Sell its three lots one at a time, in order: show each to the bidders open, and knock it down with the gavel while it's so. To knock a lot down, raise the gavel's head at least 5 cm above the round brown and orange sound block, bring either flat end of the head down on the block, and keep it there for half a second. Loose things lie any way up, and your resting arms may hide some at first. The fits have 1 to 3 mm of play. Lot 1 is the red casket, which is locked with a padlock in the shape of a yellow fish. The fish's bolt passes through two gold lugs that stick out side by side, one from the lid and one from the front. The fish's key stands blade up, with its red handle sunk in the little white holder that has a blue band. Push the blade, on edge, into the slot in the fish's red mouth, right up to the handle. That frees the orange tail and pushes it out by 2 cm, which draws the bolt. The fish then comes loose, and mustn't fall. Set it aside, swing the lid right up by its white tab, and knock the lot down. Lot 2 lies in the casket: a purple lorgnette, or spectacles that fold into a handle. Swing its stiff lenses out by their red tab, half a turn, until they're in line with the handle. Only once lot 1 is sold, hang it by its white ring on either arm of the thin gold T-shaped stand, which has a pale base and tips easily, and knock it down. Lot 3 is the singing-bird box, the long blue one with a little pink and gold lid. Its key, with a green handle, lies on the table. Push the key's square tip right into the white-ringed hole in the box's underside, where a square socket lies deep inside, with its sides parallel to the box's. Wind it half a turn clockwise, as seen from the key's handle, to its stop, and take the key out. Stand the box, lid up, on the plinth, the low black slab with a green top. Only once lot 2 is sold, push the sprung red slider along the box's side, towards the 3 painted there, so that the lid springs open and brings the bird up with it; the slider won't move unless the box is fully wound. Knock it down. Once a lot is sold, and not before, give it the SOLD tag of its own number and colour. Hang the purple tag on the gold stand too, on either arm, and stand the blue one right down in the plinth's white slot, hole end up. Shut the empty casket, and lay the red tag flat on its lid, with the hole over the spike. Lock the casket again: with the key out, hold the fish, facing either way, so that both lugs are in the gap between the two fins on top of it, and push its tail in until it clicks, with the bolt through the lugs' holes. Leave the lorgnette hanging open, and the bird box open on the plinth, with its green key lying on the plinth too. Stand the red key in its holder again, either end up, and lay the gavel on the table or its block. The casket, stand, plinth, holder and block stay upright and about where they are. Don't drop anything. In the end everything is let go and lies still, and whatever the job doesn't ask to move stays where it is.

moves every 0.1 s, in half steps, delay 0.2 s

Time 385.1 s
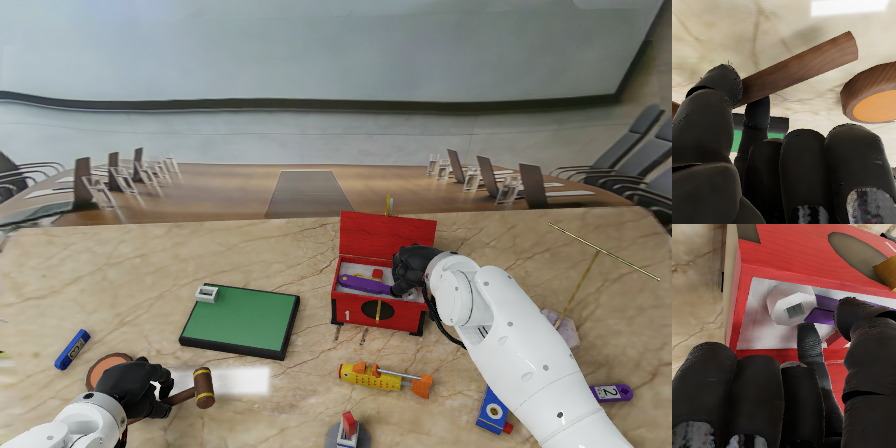C545 R527680380428569506472479406022e578640271 L431692331543590511466505594012e390609231

L504552499
L502536501
L501516504
L500506502
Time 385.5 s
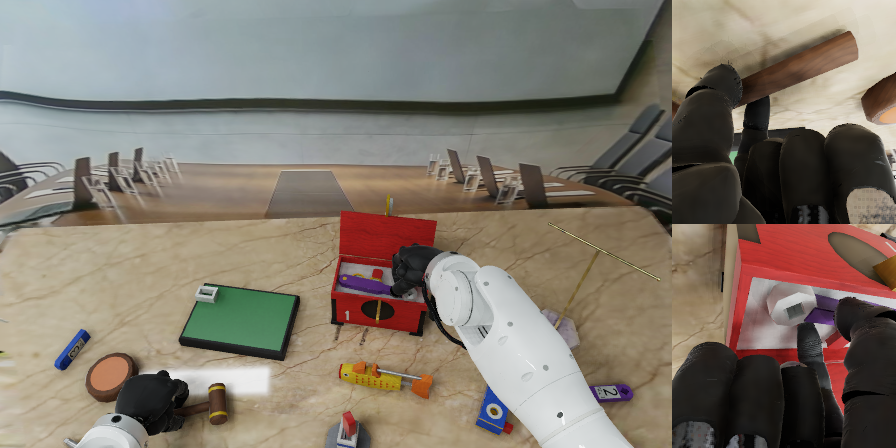C545 R527680380428569506472479406022e578640271 L433702331539591512470500595012e394615231

hold
hold
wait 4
R500502498498500500477 L500502498498502500528
R500502498498500500477 L500502498498502500528
